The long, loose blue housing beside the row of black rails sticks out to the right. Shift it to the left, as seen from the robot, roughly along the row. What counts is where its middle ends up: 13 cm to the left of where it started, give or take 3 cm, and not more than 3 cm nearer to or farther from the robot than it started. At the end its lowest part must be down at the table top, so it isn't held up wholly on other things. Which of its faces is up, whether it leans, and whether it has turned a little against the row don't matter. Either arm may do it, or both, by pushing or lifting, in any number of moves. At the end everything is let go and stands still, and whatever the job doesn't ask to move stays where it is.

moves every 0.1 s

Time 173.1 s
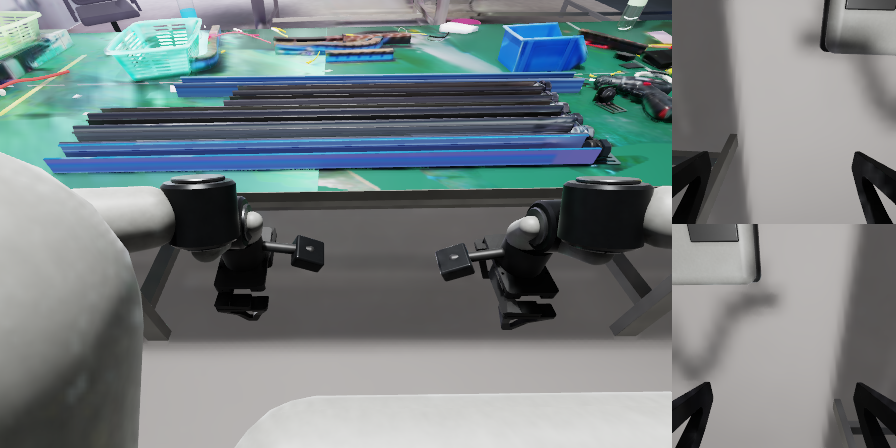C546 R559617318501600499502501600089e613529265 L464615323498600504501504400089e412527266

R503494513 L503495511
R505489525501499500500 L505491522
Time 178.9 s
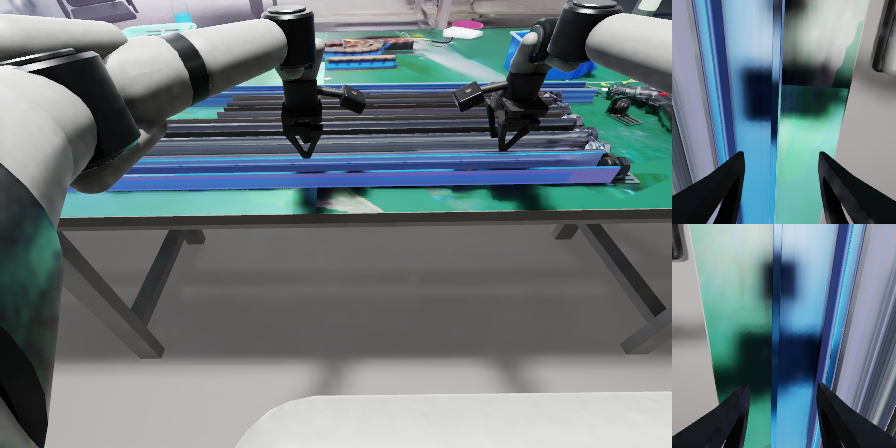C546 R577590390500600505498495600042e588529296 L483590387500600506503506400046e449527303

B519499500
B519499500
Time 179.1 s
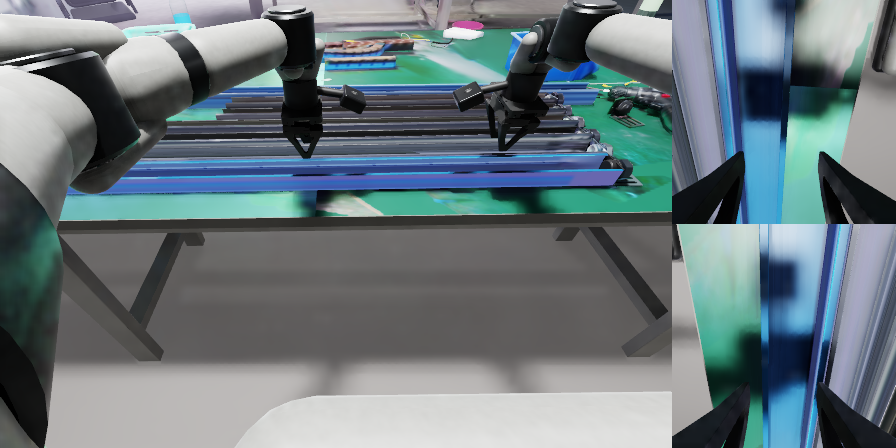C546 R577590390500600505498495600042e588529296 L483590387500600506503506400046e449527303

B519499500
B519499500
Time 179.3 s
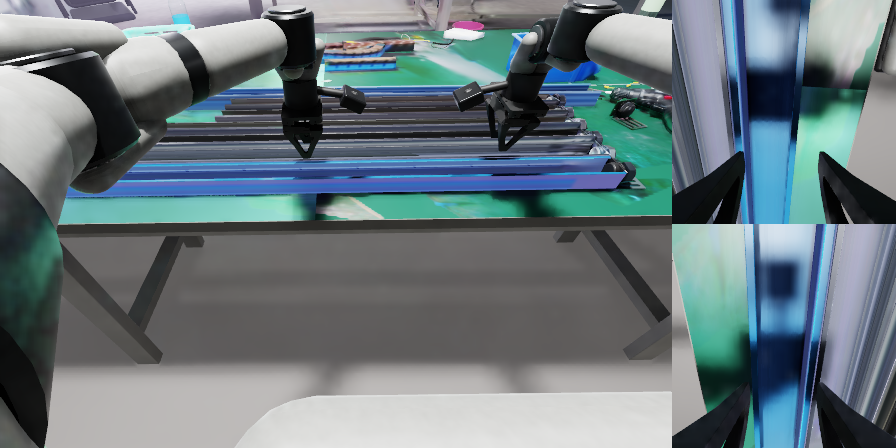C546 R577590390500600505498495600042e588529296 L483590387500600506503506400046e449527303

B519499500
B519499500
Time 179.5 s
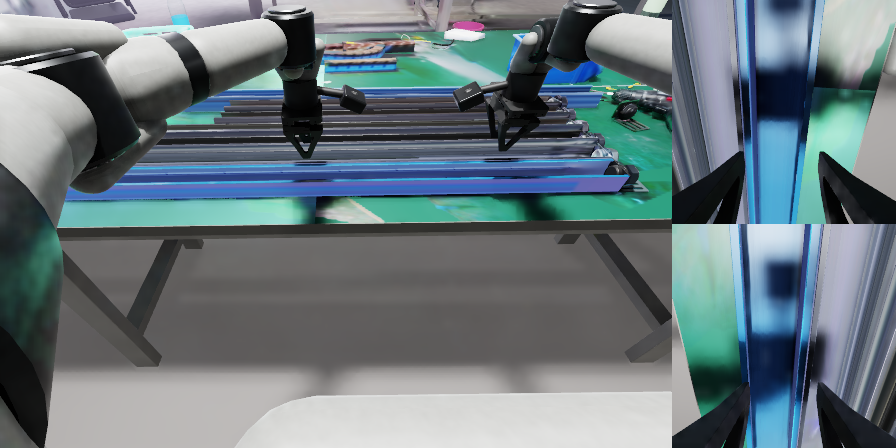C546 R577590390500600505498495600042e588529296 L483590387500600506503506400046e449527303

B519499500
B519499500
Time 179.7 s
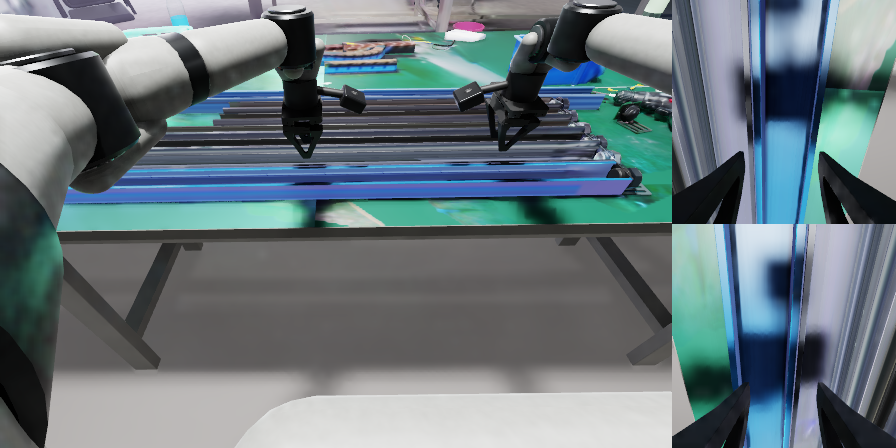C546 R577590390500600505498495600042e588529296 L483590387500600506503506400046e449527303

B519499500
B519498500
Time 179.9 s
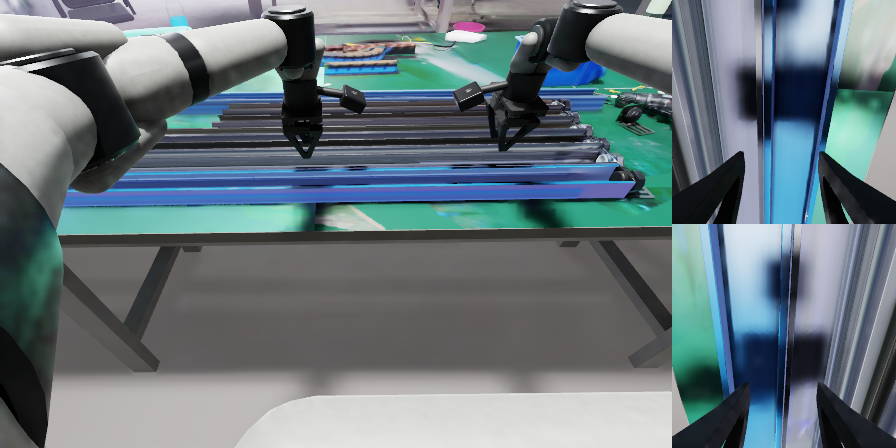C546 R577590390500600505498495600042e588529296 L483590387500600506503506400046e449527303

B519498500
B519498500
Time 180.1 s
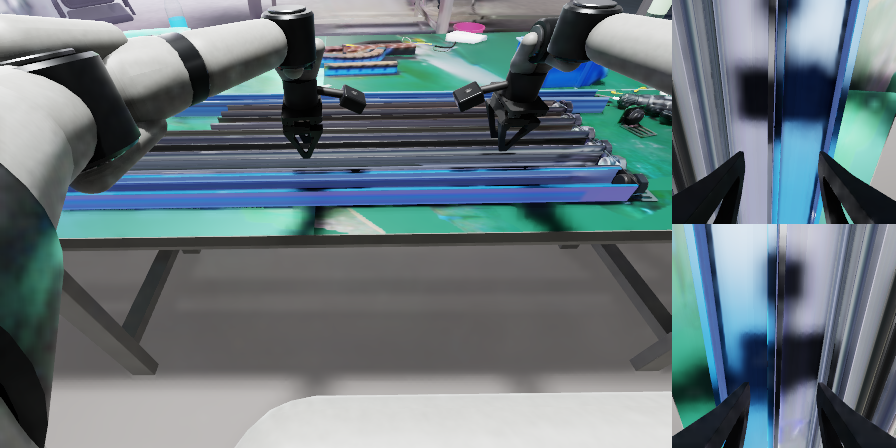C546 R577590390500600505498495600042e588529296 L483590387500600506503506400046e449527303

B519499500
B519499500
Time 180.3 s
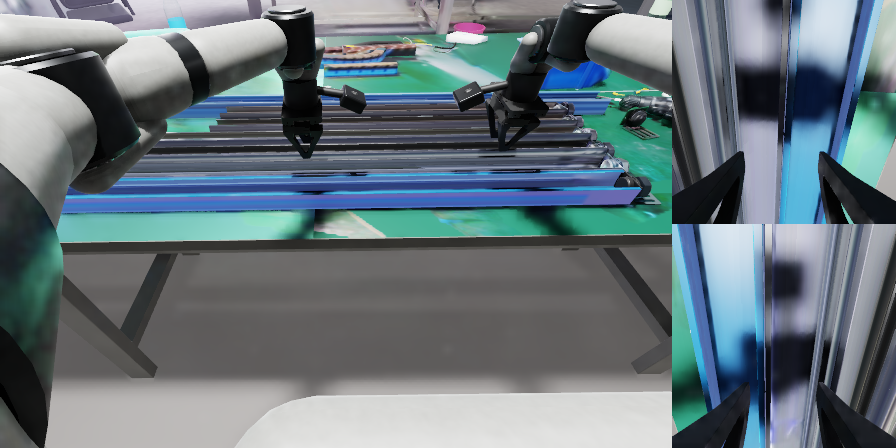C546 R577590390500600505498495600042e588529296 L483590387500600506503506400046e449527303

B519499500
B519499500
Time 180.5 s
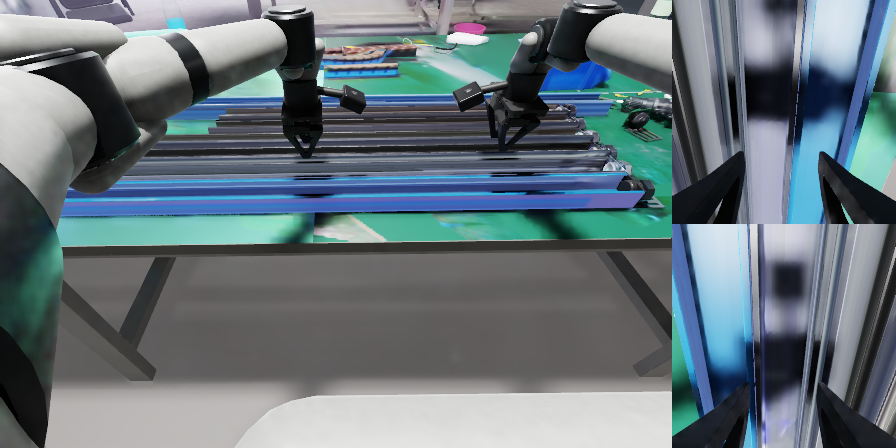C546 R577590390500600505498495600042e588529296 L483590387500600506503506400046e449527303

B519499500
B518499500
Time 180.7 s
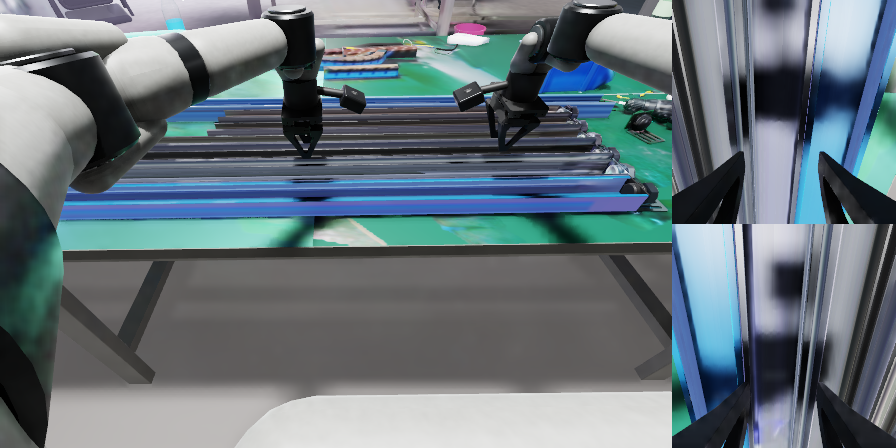C546 R577590390500600505498495600042e588529296 L483590387500600506503506400046e449527303

B518499500
B518499500
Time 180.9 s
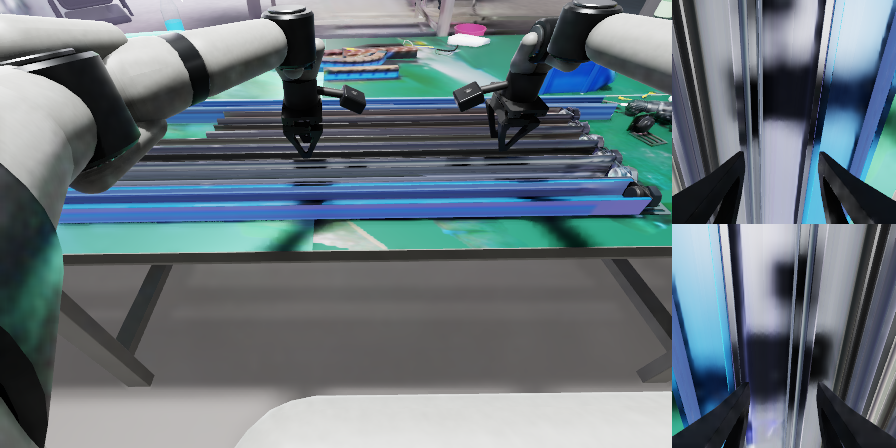C546 R577590390500600505498495600042e588529296 L483590387500600506503506400046e449527303

B519499500
B519498500
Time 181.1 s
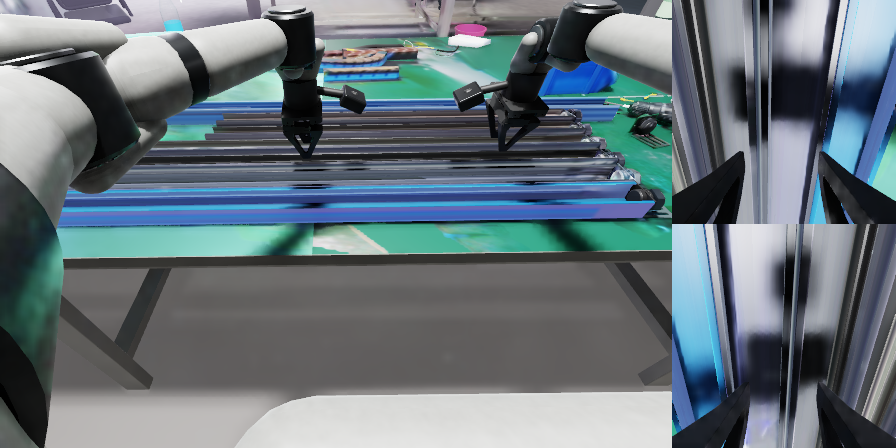C546 R577590390500600505498495600042e588529296 L483590387500600506503506400046e449527303

B519498500
B519498500
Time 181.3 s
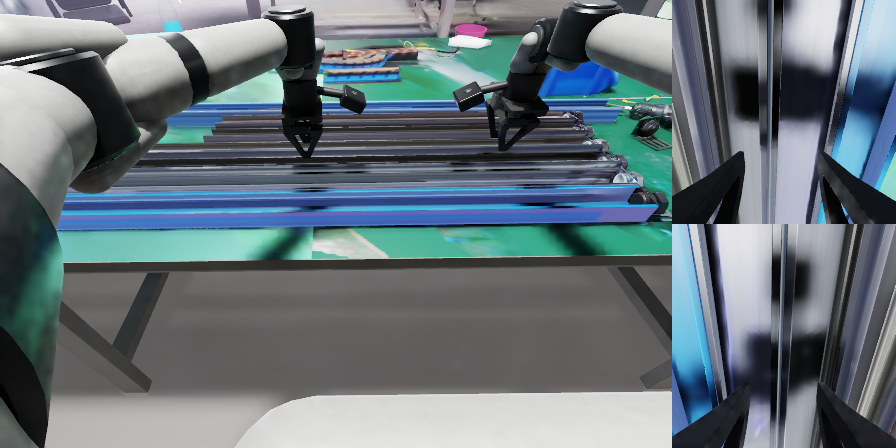C546 R577590390500600505498495600042e588529296 L483590387500600506503506400046e449527303

B519499500
B519499500
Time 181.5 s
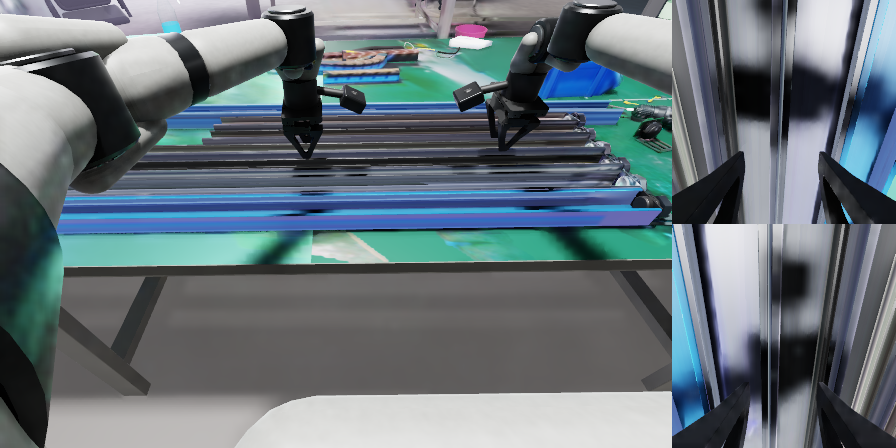C546 R577590390500600505498495600042e588529296 L483590387500600506503506400046e449527303

B519499500
B519499500
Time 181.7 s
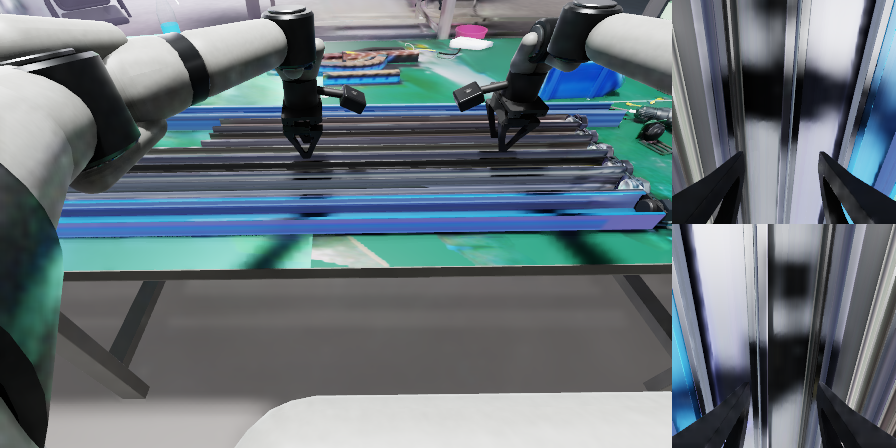C546 R577590390500600505498495600042e588529296 L483590387500600506503506400046e449527303

B519499500
B519499500
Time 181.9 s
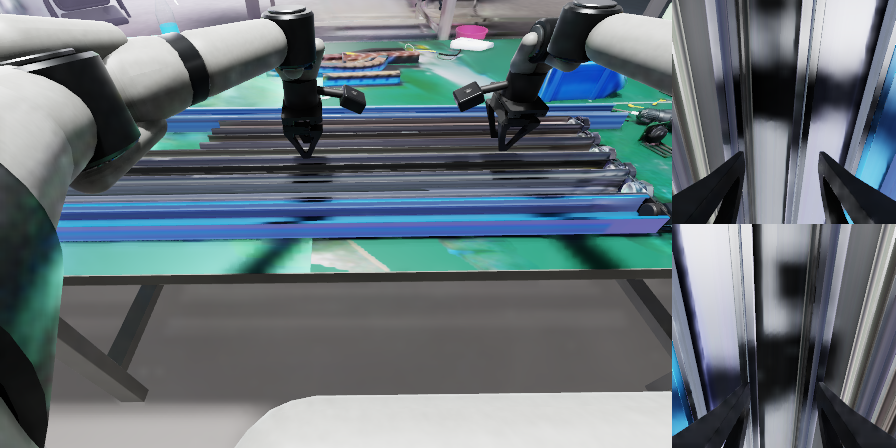C546 R577590390500600505498495600042e588529296 L483590387500600506503506400046e449527303

B519499500
B519499500
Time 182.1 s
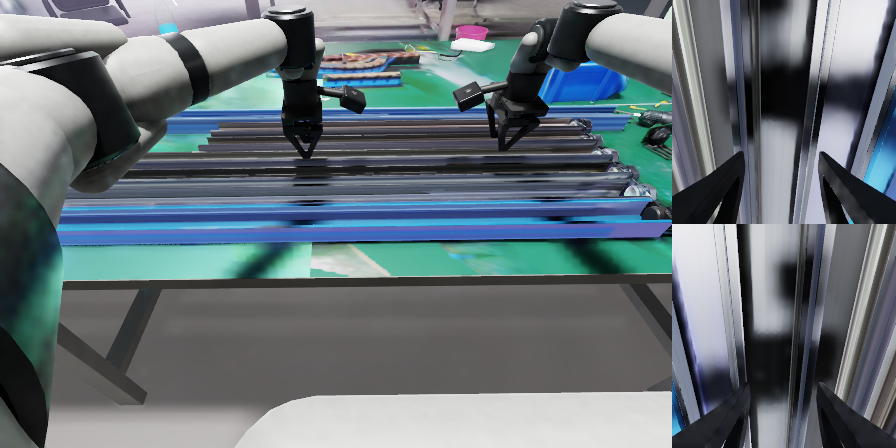C546 R577590390500600505498495600042e588529296 L483590387500600506503506400046e449527303

B519499500
B519498500
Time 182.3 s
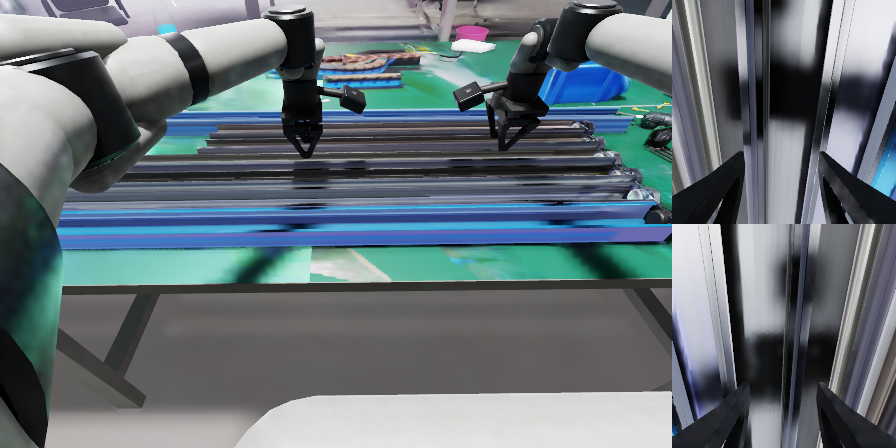C546 R577590390500600505498495600042e588529296 L483590387500600506503506400046e449527303

B519498500
B519498500
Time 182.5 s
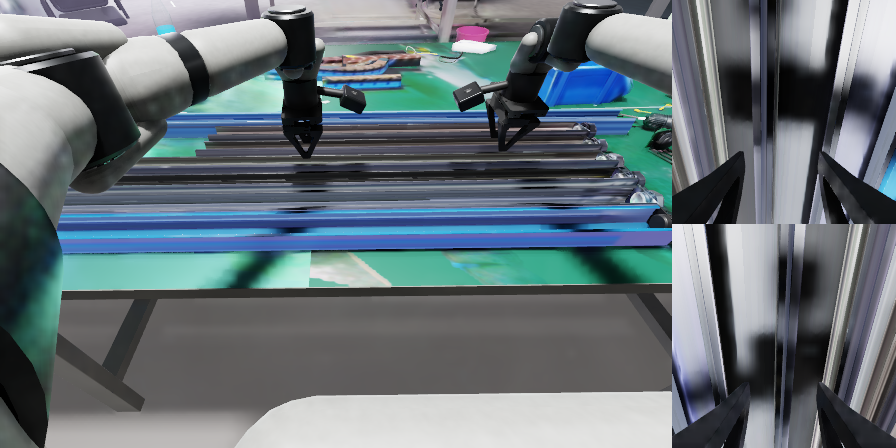C546 R577590390500600505498495600042e588529296 L483590387500600506503506400046e449527303

B519499500
B518499500
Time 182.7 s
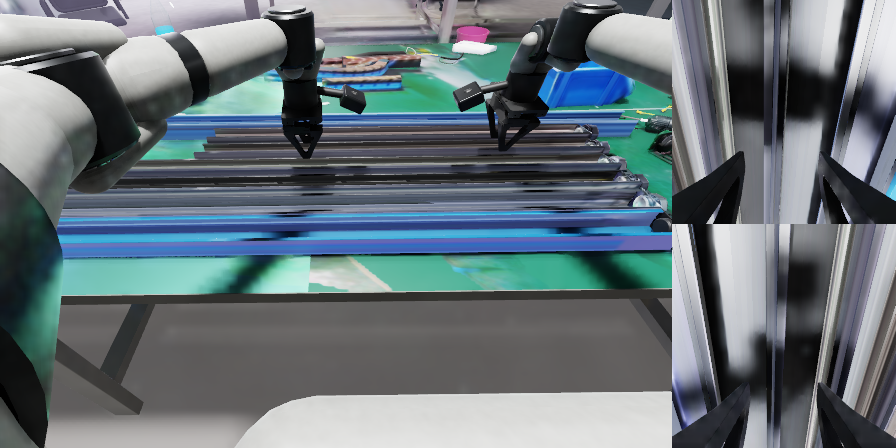C546 R577590390500600505498495600042e588529296 L483590387500600506503506400046e449527303

B518499500
B518499500
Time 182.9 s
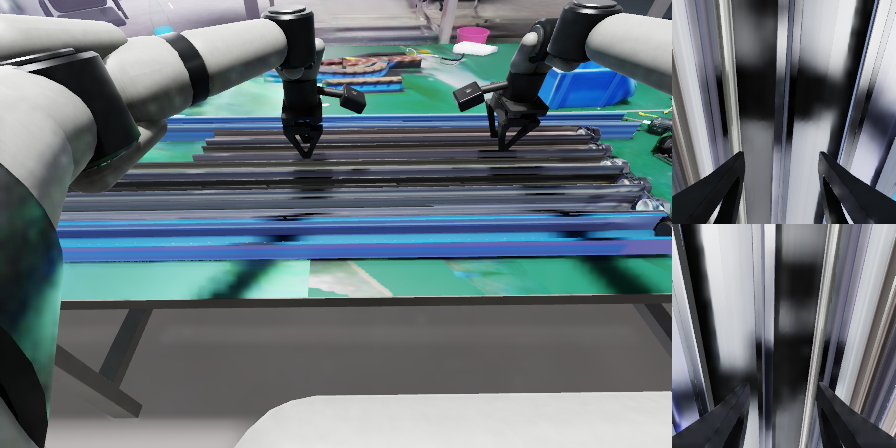C546 R577590390500600505498495600042e588529296 L483590387500600506503506400046e449527303

B519499500
B519499500
